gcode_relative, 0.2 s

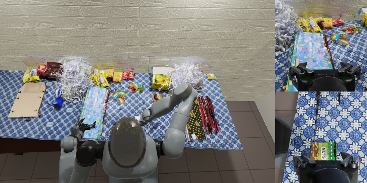R 244 -60 17, -6 24 -97, 100 1 -6, 92. L 292 348 178, 77 -20 -60, -25 -97 1, 102. Camera -90 -27 1339, 48 -3 -88, -4 -100 1

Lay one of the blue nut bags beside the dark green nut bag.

T1 G91 G1 X2.9 Y-3.4 Z17.4 A0.1 B-0.1 C-0.1 S92.3
